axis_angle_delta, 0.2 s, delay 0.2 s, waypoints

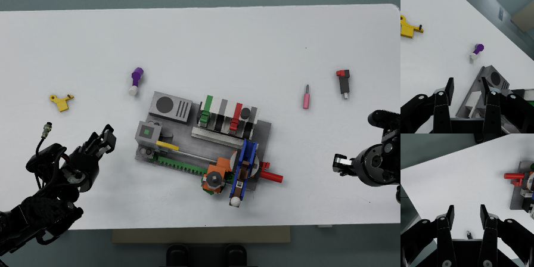R 312 -302 213, 2 1 -100, 27 96 1, 46. L 423 254 128, 74 -20 -64, 26 -80 54, 44. Camera 186 27 1243, 21 0 -98, -1 -100 0

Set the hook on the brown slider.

right position: 0.0 0.0 0.0; rotation: 0.14 -0.07 -0.99 0.4; gripper: 4.5
left position: 2.1 5.5 -4.4; rotation: 0.92 -0.28 0.26 22.7; gripper: 4.4
